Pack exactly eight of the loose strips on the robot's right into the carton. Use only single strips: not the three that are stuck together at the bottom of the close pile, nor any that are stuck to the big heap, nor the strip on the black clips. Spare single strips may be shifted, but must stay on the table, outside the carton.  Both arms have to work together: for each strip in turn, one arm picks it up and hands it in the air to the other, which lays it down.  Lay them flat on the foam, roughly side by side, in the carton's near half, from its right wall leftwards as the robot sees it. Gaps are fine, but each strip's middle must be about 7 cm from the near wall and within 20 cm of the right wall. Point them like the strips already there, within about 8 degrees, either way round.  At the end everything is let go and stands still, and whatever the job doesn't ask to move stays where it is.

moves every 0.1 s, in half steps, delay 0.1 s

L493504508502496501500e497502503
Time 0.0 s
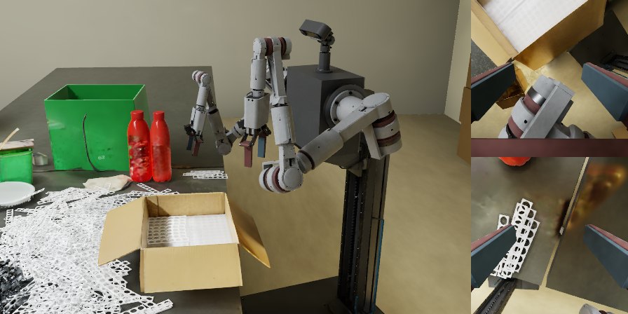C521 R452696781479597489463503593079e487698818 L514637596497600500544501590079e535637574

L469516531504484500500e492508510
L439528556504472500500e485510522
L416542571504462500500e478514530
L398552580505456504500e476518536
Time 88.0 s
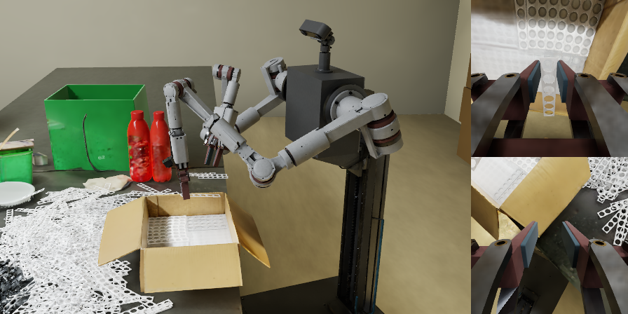C521 R479668678473587459425508565031e487673751 L463673621511599497479505598020e520643600

L507506464510512497500e511502476
L503504480505506498500e507500488
L502502494e502500494
hold
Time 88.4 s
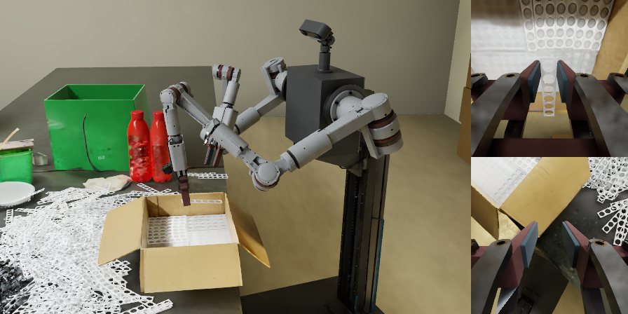C521 R479668678473587459425508565031e487673751 L464674615513599502487500599020e523643595

hold
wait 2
R444538530510510495500e494518523
R336634621534530478500e484556577
R294712712551542461500e485582620
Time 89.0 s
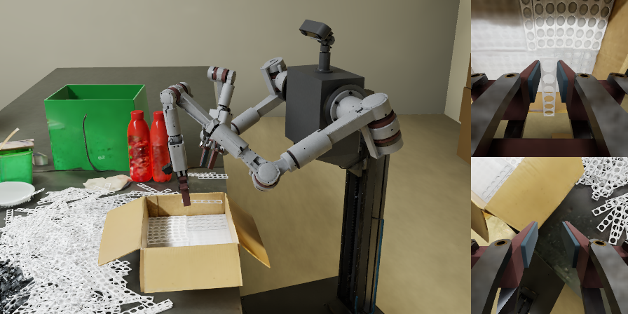C521 R469675684475591467429506570031e486676755 L464674615513599502487500599020e523643595

R390636643531526475500e493550576
R451582593518514485500e499528549
R471546555512506492500e498514527
R491516518503504497500
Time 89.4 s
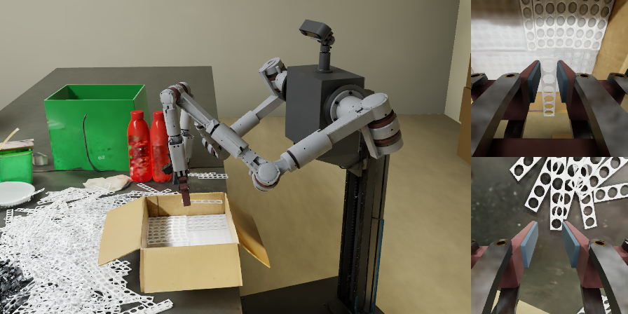C521 R445703713487599492443500582031e485686770 L464674615513599502487500599020e523643595

hold
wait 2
R502502501 L503512499
R500508500 L504524500
R501510498 L504528500
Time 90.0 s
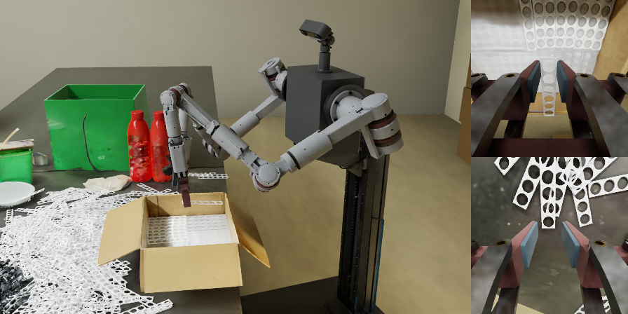C521 R445704715488599493444499583031e485687771 L464676615513599502487499599020e523644595

R503510499 L504528500
R502510501501498498500 L504528500
R500510500 L506528500e507530511
R500510500 L506528500e507532511
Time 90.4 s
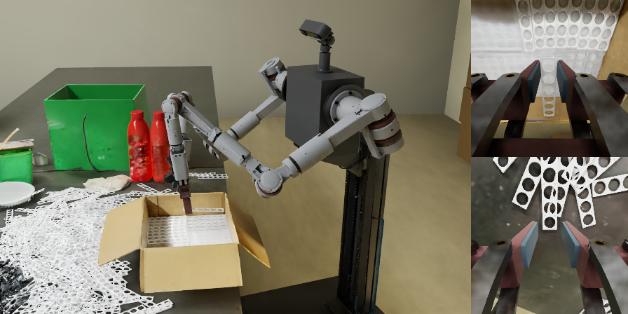C521 R445706714488599493444499583031e486688772 L465682614513599502487500599020e525649594

R502510501 L505526504
R502508501 L504524501
R500510500 L504526500
R500510500 L506528500
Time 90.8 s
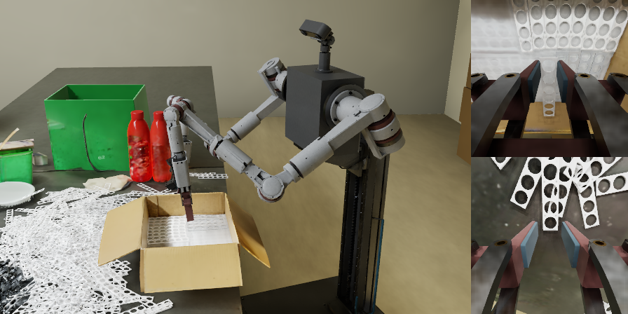C521 R445708714488599493444500583031e486689772 L466687615513599502487499599020e526654595

R502508501 L506528500
R500508500 L504528500
R500510500 L504528500
R502510501 L506528500
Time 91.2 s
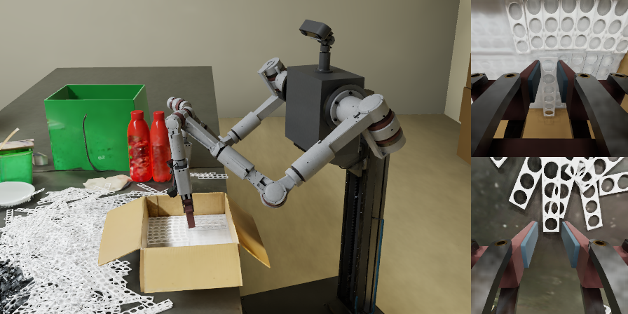C521 R445709714488599493444500583031e487690773 L467693615513599502487499599020e528658595

R502508501 L506524500
R500504500500500500485 L504514500500500500509
R499502502500500500485 L501504498500500500509
R499502502500500500490 L500500500500500500506
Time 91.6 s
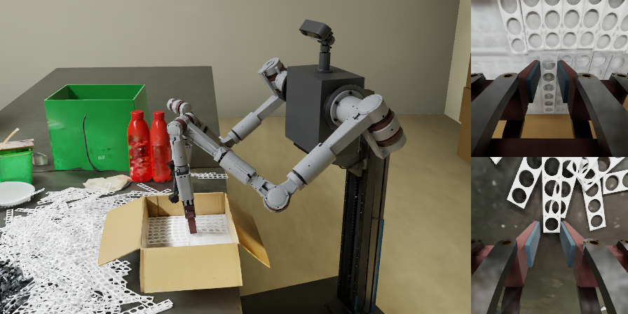C521 R445711714489599492444500583023e488690773 L468697615513599502487499599025e530661594

hold
hold
hold
R500498500500500500506 L494490500
L488480498
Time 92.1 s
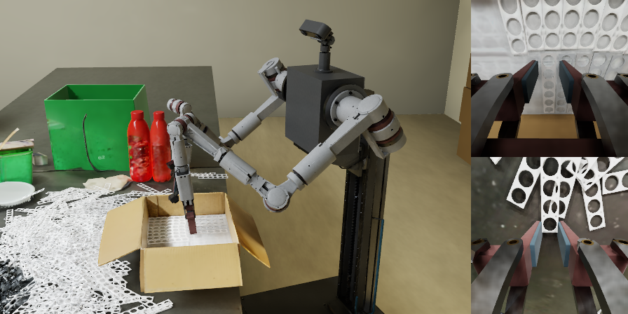C521 R445711714488599492443500582020e488691773 L468697615513599502486499599028e530661594

R500498500 L488478498
R500496500 L490480498
L489482500
R500496500 L491484501
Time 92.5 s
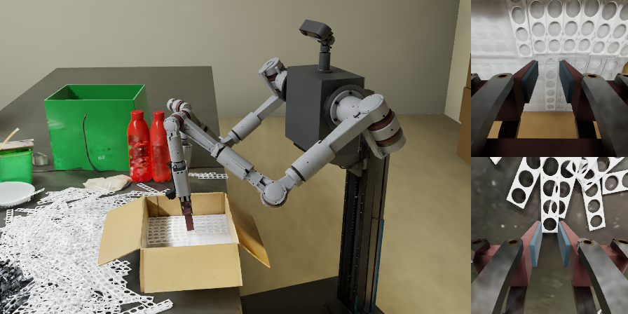C521 R445711714488599492443500582020e488691773 L466693614513599502486500599028e528657594

L494486500
L494488500
R501486498500500500508 L496482500500502500507e491494512
R501474498 L500474500500502500507e491492514
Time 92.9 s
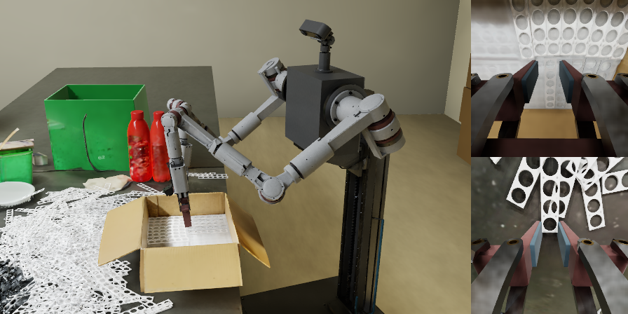C521 R445710714489599493443500582020e487690773 L464690614513599502487500599029e526654595

R498470499 L499472502502500501505
R498470499 L497472501
R500480500 L498480499
R501492498 L500492500
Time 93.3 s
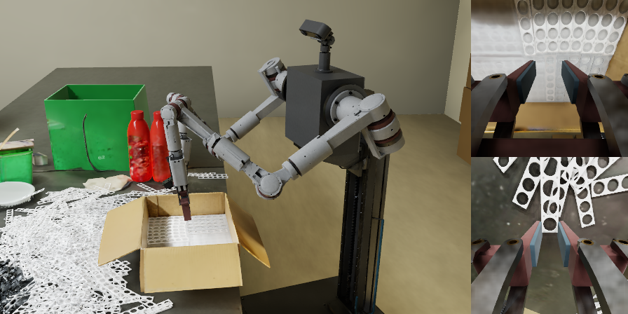C521 R445705714488599493444499583020e485687771 L464685614513599502487499599034e525652597

hold
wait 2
L498498506497498501500e498498506
L490492522497494503500e493496514
L480484544495490507500e487492525
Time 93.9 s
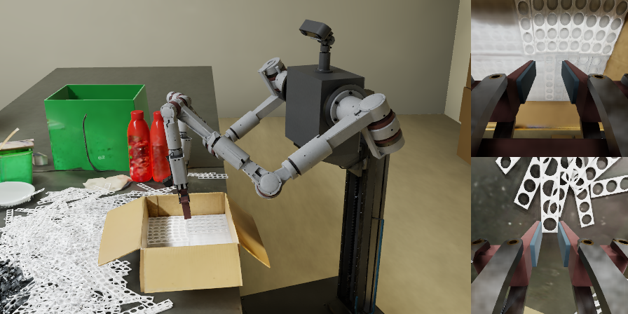C521 R445704714488599493443499582020e485687771 L464684615513599502485500599034e524651598

L473476562491484512500e481488534
L466470579492482516500e480486544
L465464594493480519500e477482551
L468458603492478521500e477478557
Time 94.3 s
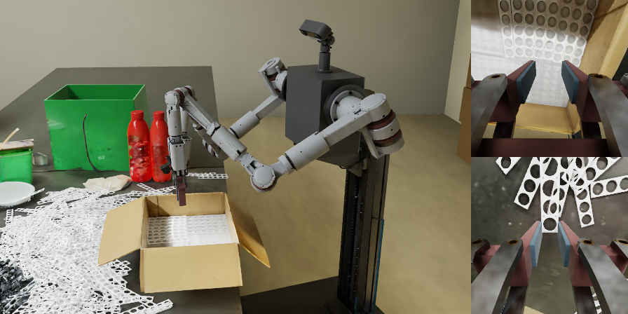C521 R445704714488599493443499582020e485687771 L458678629503600497471503596034e520649606

L470452610496478522500e477476562
L473450614498478523500e479476563
L480450612500478523500e482476560
L486452606502480524500e486478555
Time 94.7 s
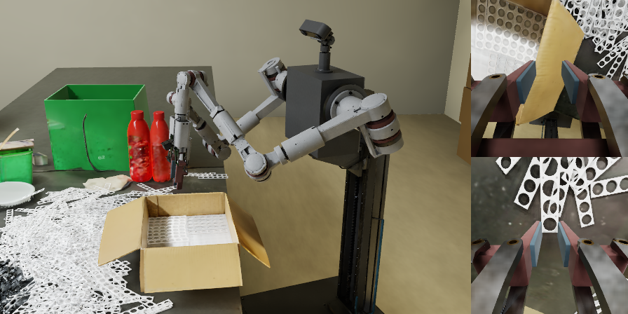C521 R445704714488599493443499582020e485687771 L451668653487599493453500588034e515644618

L492456595503484520500e488480549
L496464580505488517500e493482542
L499472561504490512500e495488532
L500484534502494507500e497492520
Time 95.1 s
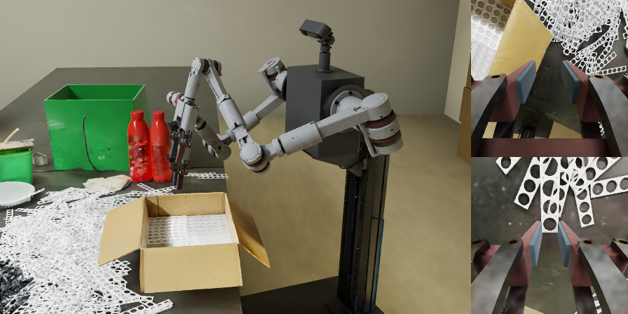C521 R445704714488599493443499582020e485687771 L449660671474596493443490581034e513640628

L500494513e500498506
hold
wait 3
R518462464496496511500e507492475
R568378391482492536500e524466417
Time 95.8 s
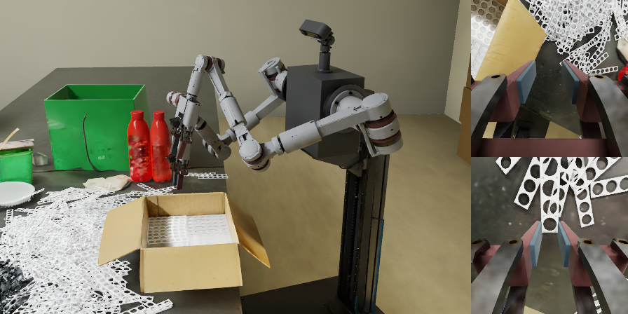C521 R445702713487599492443499582020e486686769 L449658675472596493442488580034e513639630

R618320349470488553500e540446380
R609350383474488542500e538452403
R552436453489492517500e518476458
R510488491
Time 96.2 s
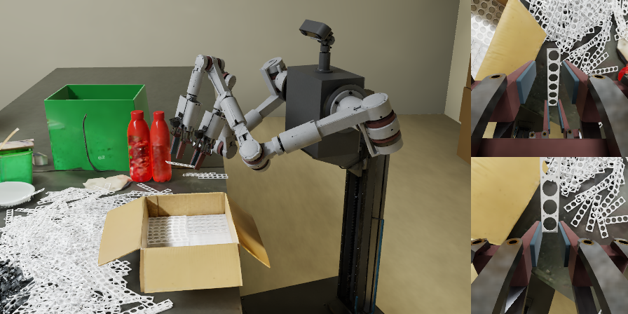C521 R464674689461589475439495579020e491678751 L449658675472596493442488580034e513639630

hold
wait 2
L494510498
L491522497498498499500
L491524497
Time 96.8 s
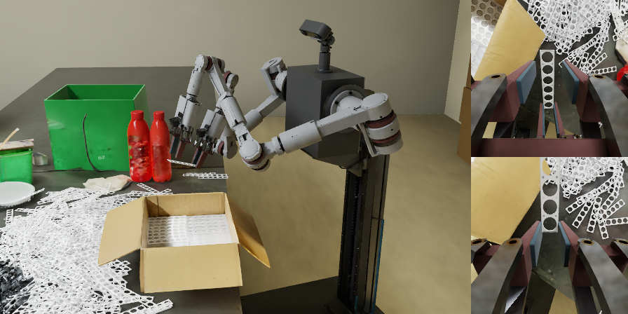C521 R465673689460588474438495578020e492678751 L449659675471595493442488580034e513639630

L491522497497498501500
L491520497e500498487
Re486494508 L496514499e500494489
Re486494508 L500506496498500499484
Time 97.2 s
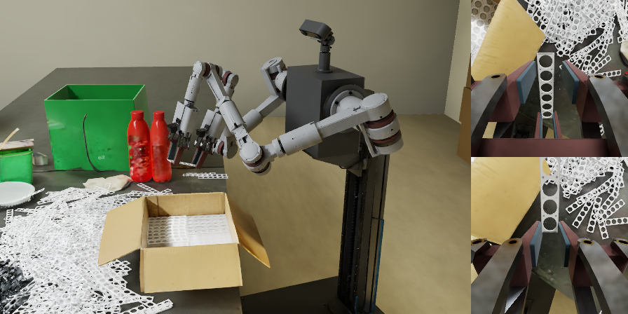C521 R465673689460588474438495578020e491678751 L447664675471595492441489580034e513640629

L501500498498500499484
L500500500500500500489
hold
hold
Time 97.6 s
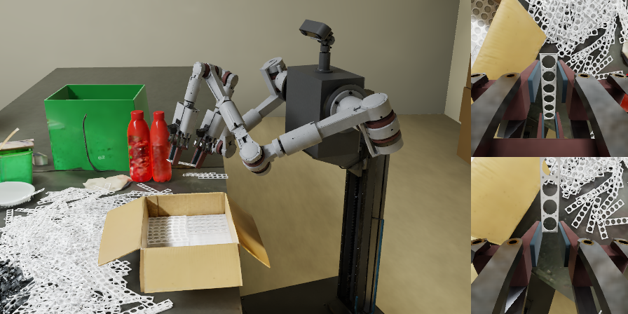C521 R465673689460588475438495579020e490677751 L447664674471595491441490580020e513640628

hold
R504498501500500500514
R505498504500500500512
R507494505500500500507 L500500500
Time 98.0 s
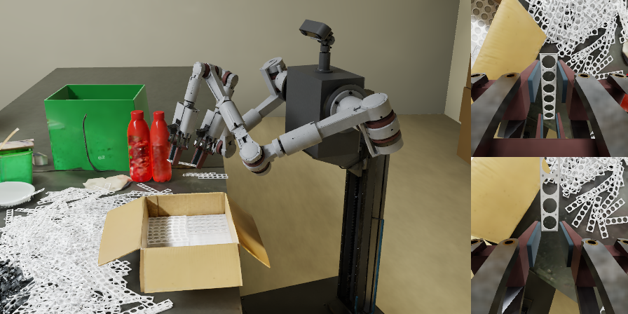C521 R465673689460588475439495579027e490677751 L447664674471595491441490580020e513640628

R509492505 L500498500
R509490505
R509492505
R507492505e488492504
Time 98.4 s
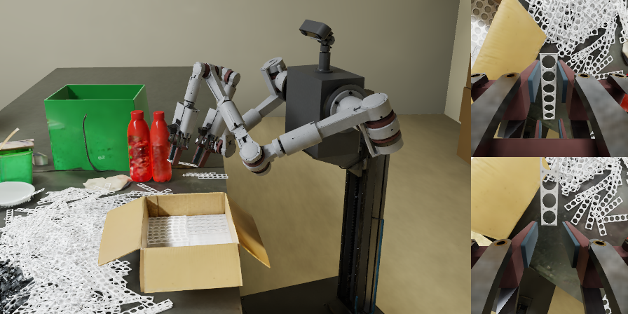C521 R467672691460588475438494579031e490676751 L447664674471595491441490580020e513640628

R507494505e488492504 L500498500
R504494506
R505494504
R504494501
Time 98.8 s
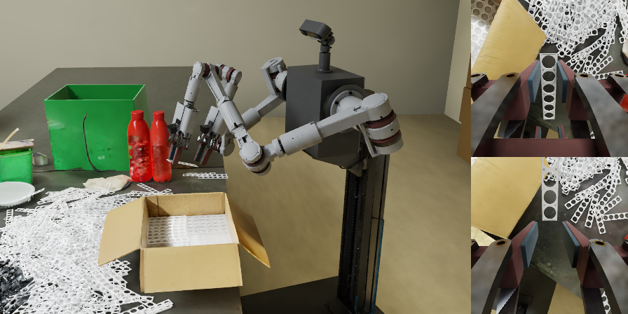C521 R468670692460588475438495579031e489675751 L447664674471595491441490580020e513640628

R504496501
R503496503
R501486503 L500490500
R502478501 L500480500
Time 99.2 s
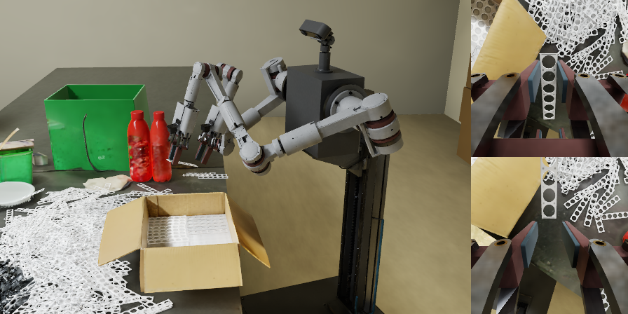C521 R469669692460588475439494579031e488674751 L447664674471595491441490580020e513640628

R501486498 L498486499
R501496498
hold
hold
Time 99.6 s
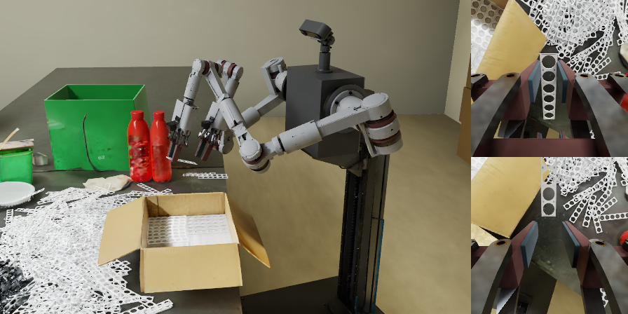C521 R469667692460588475438494579031e488672749 L446662674471595491440490580020e513638628

L500504494499502497500e501500498
L503510474498504493500e502504484
L506518444498508489500e504508465
L509524418497514486500e508512450
L515528401498518482500e512514438
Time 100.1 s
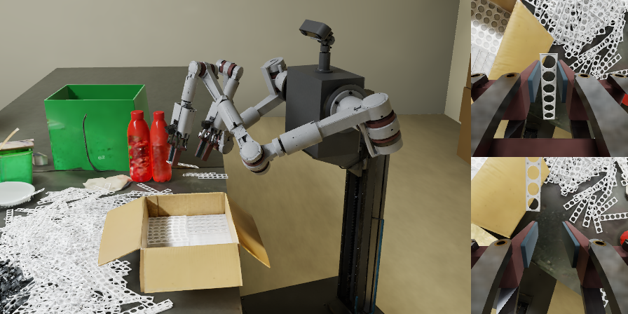C521 R469667692460588475438495579031e488672749 L447664666476597491445495584020e514639624

L521530391499520478500e515514431
L527530382501522479500e519512426
L531528377504524478500e525512422
L536524379506524479500e528510423
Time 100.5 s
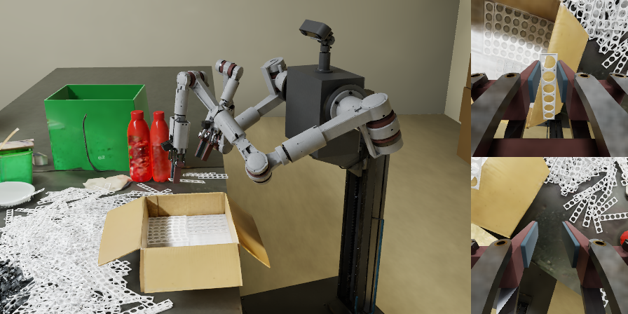C521 R469667692460588475439495579031e488672749 L453670642491599494462502592020e517642609

L540518387506522483500e530510426
L539514395507520486500e532508431
L538510408509520488500e531506439
L534504425507516492500e527504450
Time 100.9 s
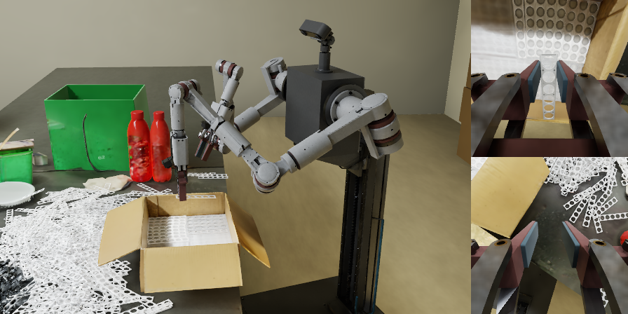C521 R469667692460588475438495579031e488672749 L461673619503600500480501598020e523644594

L525504445507510494500e519502465
L514502467504506495500e512500479
L507500488e505500493
hold
